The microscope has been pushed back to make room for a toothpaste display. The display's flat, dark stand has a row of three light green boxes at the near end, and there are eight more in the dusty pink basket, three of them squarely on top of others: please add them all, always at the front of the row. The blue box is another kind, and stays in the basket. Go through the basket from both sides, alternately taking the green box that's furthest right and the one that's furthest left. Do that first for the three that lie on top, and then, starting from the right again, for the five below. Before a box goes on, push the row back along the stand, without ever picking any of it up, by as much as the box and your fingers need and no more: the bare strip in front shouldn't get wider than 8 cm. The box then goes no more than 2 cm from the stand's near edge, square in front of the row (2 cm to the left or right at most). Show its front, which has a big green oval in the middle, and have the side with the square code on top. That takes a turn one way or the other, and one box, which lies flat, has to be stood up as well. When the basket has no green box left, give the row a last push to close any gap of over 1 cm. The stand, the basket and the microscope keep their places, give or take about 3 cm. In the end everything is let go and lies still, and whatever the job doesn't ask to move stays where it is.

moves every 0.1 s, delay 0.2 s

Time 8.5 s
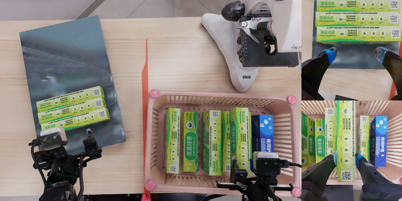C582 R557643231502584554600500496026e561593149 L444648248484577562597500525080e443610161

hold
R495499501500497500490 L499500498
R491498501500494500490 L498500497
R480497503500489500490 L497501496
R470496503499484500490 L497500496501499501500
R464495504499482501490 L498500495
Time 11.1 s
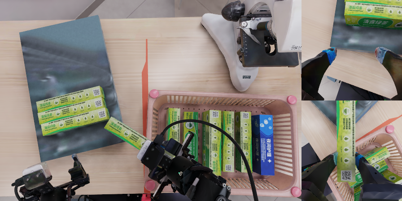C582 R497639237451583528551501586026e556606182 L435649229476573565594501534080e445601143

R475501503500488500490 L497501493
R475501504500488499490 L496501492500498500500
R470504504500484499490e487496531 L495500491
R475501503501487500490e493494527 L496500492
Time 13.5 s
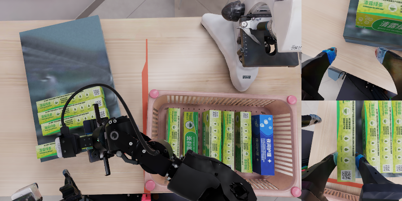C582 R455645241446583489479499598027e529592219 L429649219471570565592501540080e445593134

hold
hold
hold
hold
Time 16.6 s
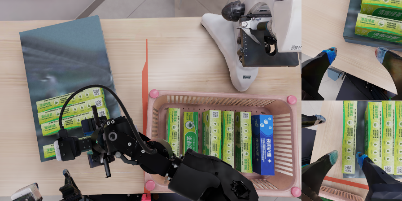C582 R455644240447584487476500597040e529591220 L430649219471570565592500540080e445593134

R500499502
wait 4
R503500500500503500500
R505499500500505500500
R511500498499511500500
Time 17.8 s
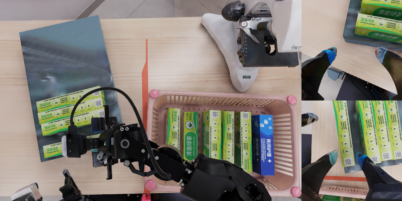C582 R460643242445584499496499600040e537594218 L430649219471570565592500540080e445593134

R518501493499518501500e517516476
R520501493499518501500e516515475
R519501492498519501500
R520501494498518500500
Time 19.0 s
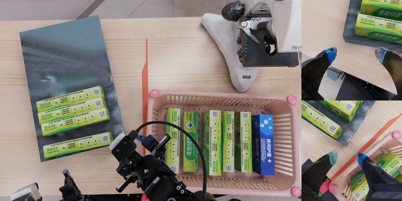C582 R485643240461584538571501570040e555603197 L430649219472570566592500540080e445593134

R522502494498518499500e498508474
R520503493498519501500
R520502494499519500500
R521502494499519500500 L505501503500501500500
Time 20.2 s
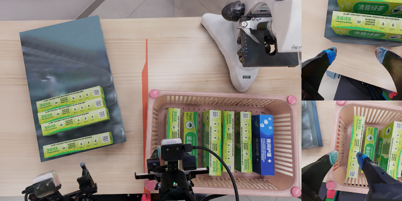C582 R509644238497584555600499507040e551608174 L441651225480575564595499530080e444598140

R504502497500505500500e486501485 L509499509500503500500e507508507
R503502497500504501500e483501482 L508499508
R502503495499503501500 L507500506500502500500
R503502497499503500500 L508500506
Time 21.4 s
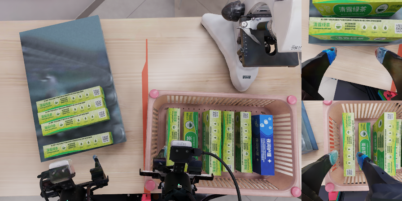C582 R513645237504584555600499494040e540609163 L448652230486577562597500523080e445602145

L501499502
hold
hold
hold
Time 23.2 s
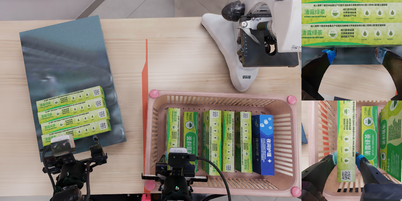C582 R513659232503583555600499496028e537607156 L446657244486578561597499523080e445609158

R500472504500500500475 L494496517
R499465508501500500475 L495496513
R498473508 L495496508
R499475511503500501490 L497495502
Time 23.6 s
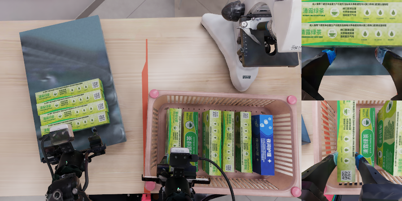C582 R514654232503585552600499496026e538607156 L445658249487578561597499523080e445611164

R500477509 L498495497
R499481511503500500490 L498495497
R498490507 L498491496
R498496503 L498488494
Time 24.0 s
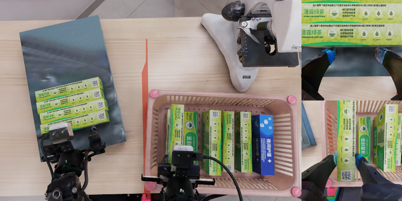C582 R514645234503585553600499495026e538608158 L445657250487577562597499522080e445611164

R498497502 L497487494
R498497503 L497489495
R498497503 L497493497
R499497503 L498494497
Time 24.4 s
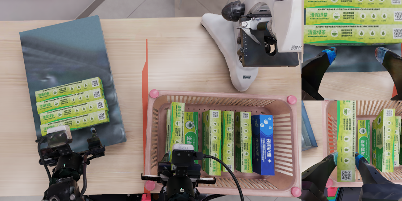C582 R514644235503585553600499495026e538608159 L446653248487577563598498522080e444610162

R499497502 L497493497
R500498501 L497492497
L497492497
L497494497
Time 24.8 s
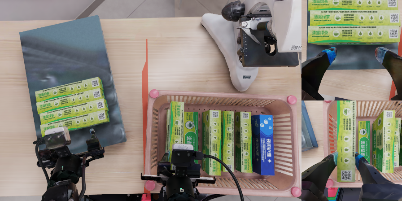C582 R514644235503584554600499495026e538608159 L446650248487577563598498522080e444610161

L497497498
L497499498
L497499498
L497499499
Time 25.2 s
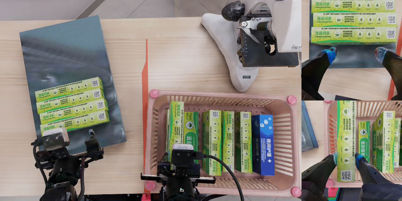C582 R514643235503584554600499495026e538608159 L446649247487577563598498522080e443610161

L497499499
L498500499
hold
hold
hold
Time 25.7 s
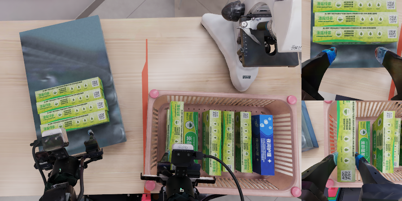C582 R514643235503584554600500495026e538608159 L445648247487577563598499522080e443610161

hold
R497500501500497500490 L497500495500499501500
R495499503500494501490 L494500490
R490498505501489501490 L488500479502496501500
R487497506501486501490 L484501471503494501500
R491497505501490501490 L489503475501496500500
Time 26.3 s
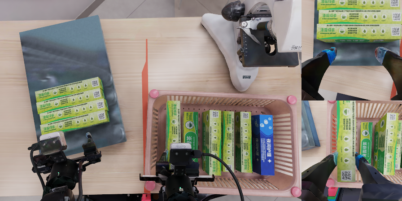C582 R512643236499584554600501501026e538608160 L443648244484576563597500524080e443608158

R491497504501490500490 L489503475501496500500
R488498504501487501490 L485500473503494500500
R488498504501488501490 L486503471501495500500
R488498504502487500490e512501513 L487503470501495500500
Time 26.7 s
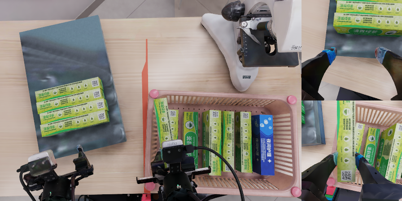C582 R507642237488583554598503517027e541609163 L437648235478572565595501530080e443603147

R484498504501484501490e513501515 L485502469502494500500
R489499503501488500490 L489503475501495500500
R489499503501488500490 L494503483500497499500
R484499502501484501490 L496502488501498499500
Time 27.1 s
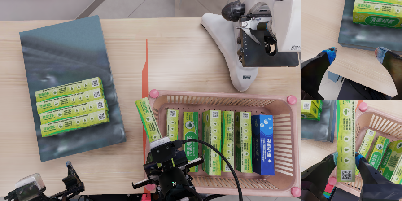C582 R502641239477582552593504536027e545609168 L431648224472570565593502538080e445596138

R480498503501481501490 L497501491
R481498503501482501490 L501502496
R480499502501481501490 L502501499
R481500501501481500490 L502501500e495499501
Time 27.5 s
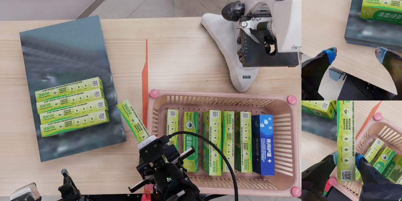C582 R495640239464581546583505556027e546609173 L429648220470570565592502540080e446593135

R480500501501481500490 L502501500e495499501
R480500501501481500490 L502501500
R480501500501482500490
R479502500501482500490
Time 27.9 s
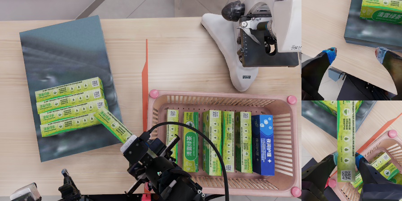C582 R487639239452580536565505576027e546610180 L429648220470570566592501540080e445593135

R477501499501481501490
R477501500501481501490
R478502501501482500490
R477502501501482500490
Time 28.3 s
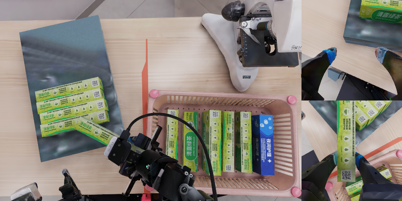C582 R479639239444580523543503590027e544609188 L429649220471570566592501540080e445593135

R476503500501481499490
R475504500501481499490e493488533
R475505501500481499490e492485535
R479507503501481497490
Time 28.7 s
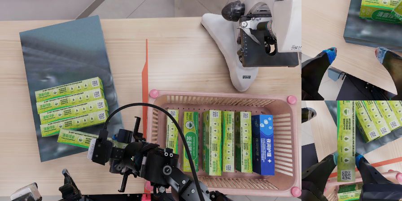C582 R470640239441580509518502598027e540607197 L429648220471570566592501540080e445593135

R479508504501482496490
R477508502501482497490
R480511503501485497490e484473534
R486515505500488497490
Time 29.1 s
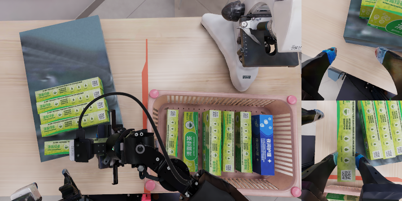C582 R462642239443582497494500600027e535602208 L429649220471570566592501540080e445593135

R495520507501493496490
R500522506501497497490
R501520501
R501516500
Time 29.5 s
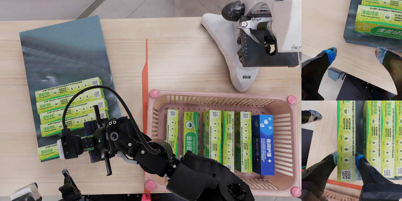C582 R455648241446583488476499597027e528593219 L429649220471570566592501540080e445593135

R500510500
R499507498
R499504498499501500515
R500502498499501500515
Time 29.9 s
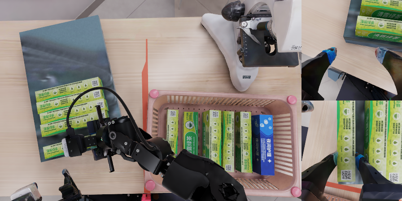C582 R456653241447584488476499597027e526592219 L429649220471570566592501540080e445593135

R500502499499500500513
R501502500
R501503499
R502502500
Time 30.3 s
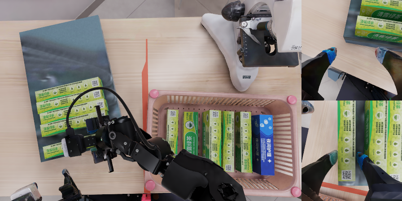C582 R455653241446583487476499597040e526592219 L429649220471570566592501540080e445593135

R502502500
R501496499
R501491500
R500485501
R499484502
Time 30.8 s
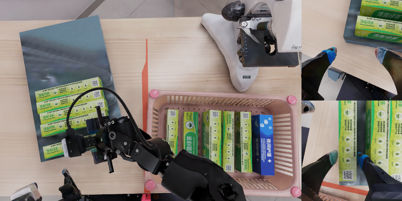C582 R455653240447584486476500597040e526592219 L429649220471570566592501540080e445593135

R499485502
R499488502
R500490503
R500491502
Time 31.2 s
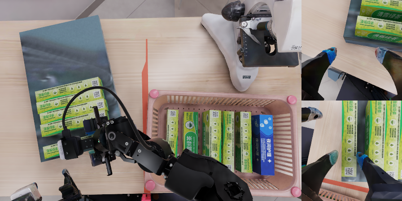C582 R455648240447584486475500597040e528591220 L429649220471570566592501540080e445593135

R501491503
R500491502
R500492503
R500495502
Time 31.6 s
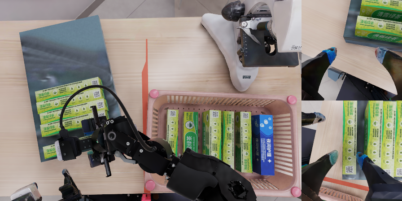C582 R455645240447584486475500597040e529591221 L429649220471570566592501540080e445593135

R500497503
R501499502
R501499503
R501499502
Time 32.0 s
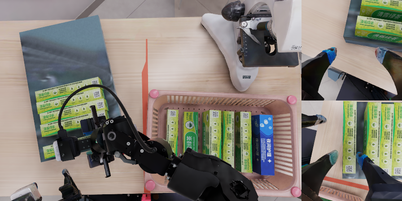C582 R455644240447583486475500597040e529590221 L429649220471570566592501540080e445593135

R500499502
R500499502
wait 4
R504500500500503500500
R508500499500506500500
R517501497500511500500
R522502494499515500500
R525502493499517500500
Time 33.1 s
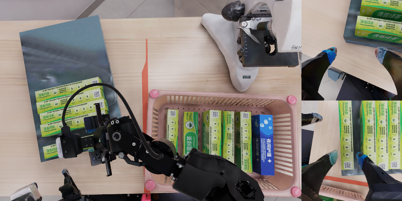C582 R458643242446584492482498598040e533591220 L429649220471570566592501540080e445593135

R525501493499517501500
R525501492499517501500e526515475
R527501493499518501500e524515473
R525500492499518502500
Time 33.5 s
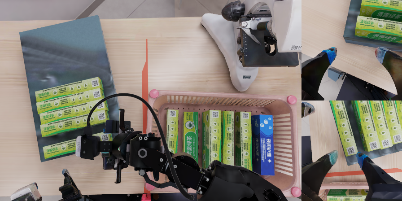C582 R468643241446584505507498600040e545595215 L429649220471570566592501540080e445593135

R527501494499518501500
R526501494499518500500
R527502494499518500500
R526501493499518501500
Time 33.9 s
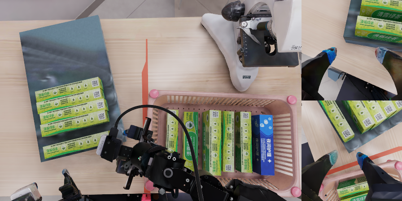C582 R479643241448583520533499594040e554599206 L429649220471570566592501540080e445593135

R527502493500518500500
R526501494500518500500
R526501494499518501500
R526501495500518501500
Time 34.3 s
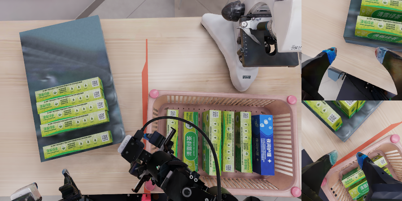C582 R490644240456584533557498582040e561599198 L429649220471570566592501540080e445593135

R526501494500518501500
R526501494499518501500
R527501495500518500500
R527501495500518500500e505501475
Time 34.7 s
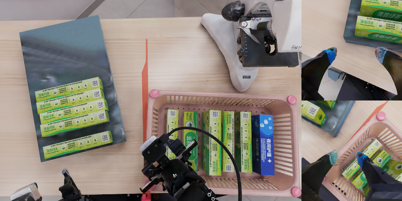C582 R501644239465583543577499564040e567598190 L429649220471570566592501540080e445593135

R526502494499518500500e503502472
R527502494499519501500
R527502494499518501500
R528502494500518500500
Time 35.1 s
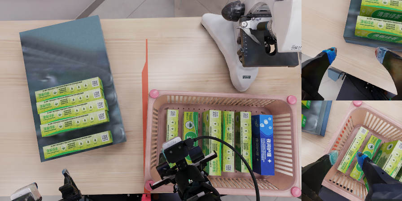C582 R512644238478583551591498542040e569597182 L429649220471570566592501540080e445593135

R527501495500518500500e495503473
R526502494499518500500e491505470 L506501503499501499500
R526502494499519501500 L511502506498503499500
R527502492499516501500 L522503514497506499500
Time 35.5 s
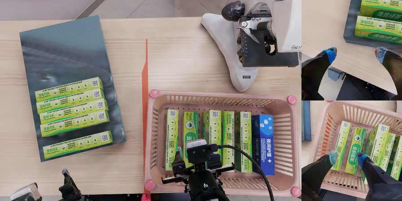C582 R524644238492582556598498517040e570597174 L430649219471570565592501540080e445593135

R525501492500513501500 L527502519498508499500
R518501493499508500500e491501478 L523500517499506498500
R515501492499504500500e492499478 L518501514499505499500
R512501490 L516501512499505499500
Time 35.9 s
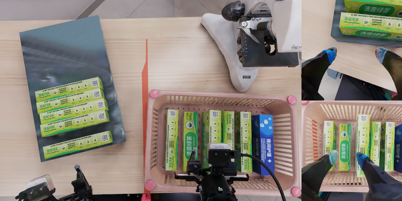C582 R534644236503582556600498497040e569596166 L438650223478574564594500533080e444596138

R513502490 L515502511499504499500
R510501493500500500500e494497483 L511501509499503500500
R508500494e489501483 L510501508499503500500
R505501494 L508501507
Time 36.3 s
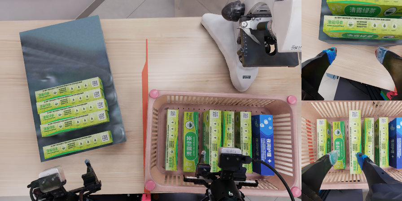C582 R539644234504583556600499494040e567595160 L444651227482575563596500527080e444600142

R505501495 L506501506499501499500e506505505
R504501495e490501489 L506501505499501499500
R504501495e488502487 L507500506499502499500
R504501495 L507501506
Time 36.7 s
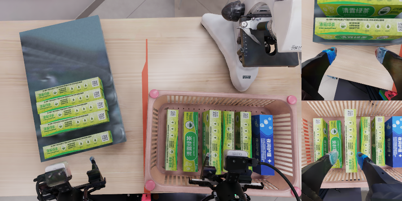C582 R542644232504583556600499494040e565595155 L446652229484577562597500525080e444601144

R503501496 L506500505
R500501497 L503500503
R499501498e495501497 L501500502
R499500498e495502497
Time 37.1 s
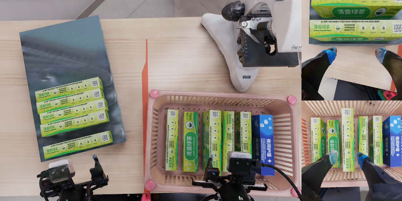C582 R543644231505583556600499493040e563595153 L448652230486577562597500523080e445603145

R499501498
R499501498
hold
hold
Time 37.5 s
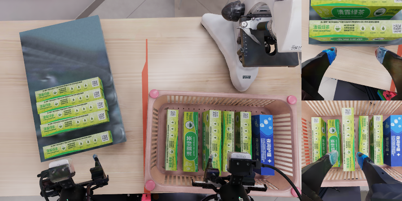C582 R543644231504583556600499494040e562595152 L448652230486577562597499523080e445603145

hold
hold
hold
R500507500 L500504501
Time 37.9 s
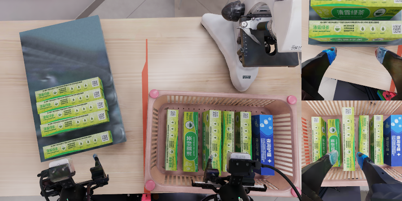C582 R543645231504583556600499494040e561595152 L448652231486577562597499523080e445603146

R501514500 L500507503
R502523499499499500500 L498510509500501501500
R501527499 L497511515
R500526500 L496508520
R499524501 L496503522
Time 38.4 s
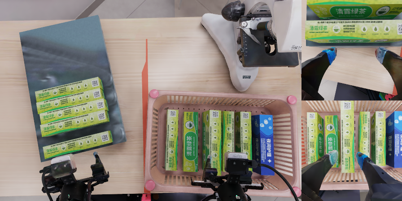C582 R544650231504583556600499495040e560596151 L447655233485577562597501523080e446604148

R499518501 L496500522
R500513501 L495498522
R500506502500500500460 L495498522
R499503502500500500460 L494498522
